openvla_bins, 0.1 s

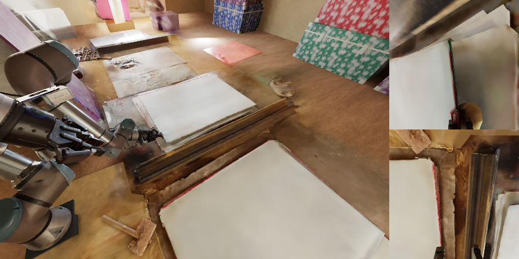R -263 48 380, 39 39 84, -51 -67 55, 30. L -254 41 1036, 73 3 68, -46 75 47, 10. Camera 845, 1 -65 -76

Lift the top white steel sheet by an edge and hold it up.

128 128 128 128 128 128 86 128 128 128 128 128 128 10
